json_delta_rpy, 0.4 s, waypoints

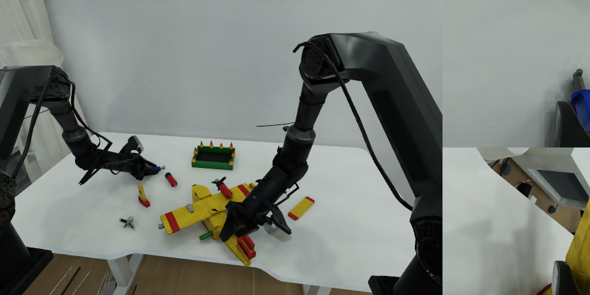R 180 -39 43, -40 58 -71, -41 58 71, 30. L 456 252 14, 51 -66 -55, -80 -59 -3, 23. Camera -175 -57 511, 85 9 -52, 11 -99 0

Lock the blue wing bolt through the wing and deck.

{"right": {"position": {"x": -0.1, "y": -0.1, "z": 0.0}, "grip": 0.00}, "left": {"position": {"x": 0.1, "y": 0.1, "z": -0.2}, "rotation": {"roll": 0.0, "pitch": 0.2, "yaw": 0.1}, "grip": 0.00}}
